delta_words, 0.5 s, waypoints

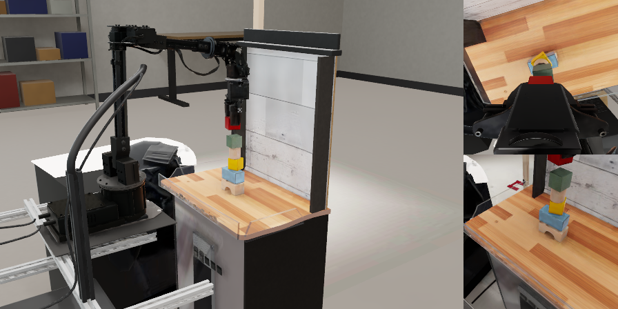R 3 257 1122, -1 100 -2, 32 -2 -95, 28. Camera 445, 0 30 95, 100 0 0

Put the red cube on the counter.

R right 45 down 35 near 59 tipaway 1 ccw 32 close 28
